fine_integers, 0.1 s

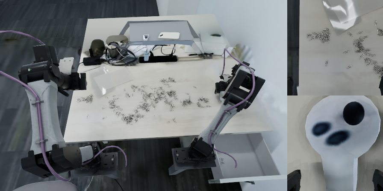R 357 -517 35, 12 -1 -99, -14 -99 -1, 75. L 275 290 321, 49 -1 -87, -1 -100 1, 90. Camera -135 16 867, 52 -3 -85, -7 -100 0
35673,-51710,3464,31260,-2248,1825,7456,27496,29028,32069,30305,-146,7858,8960

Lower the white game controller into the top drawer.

35968,-52135,1854,31182,-2096,1933,7412,27506,29032,32082,30302,-148,7868,8960
